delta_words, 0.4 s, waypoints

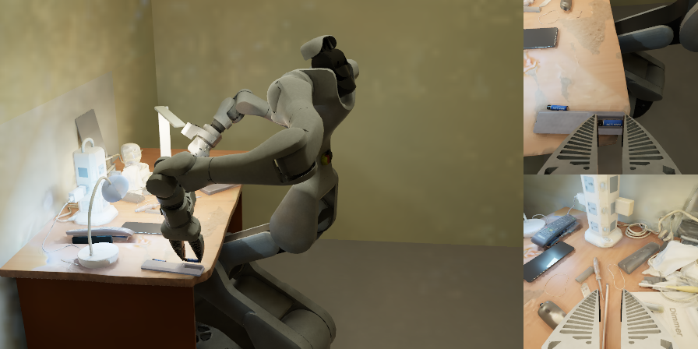R -328 728 1953, -64 71 -30, -42 0 91, 36. L -200 764 1413, 10 89 44, 98 0 -22, 42. Base. Camera 818, 0 34 94, 100 0 0

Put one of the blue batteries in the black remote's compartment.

R close 1 L right 1 down 3 near 2 tipaway 0 close 6 B500500500
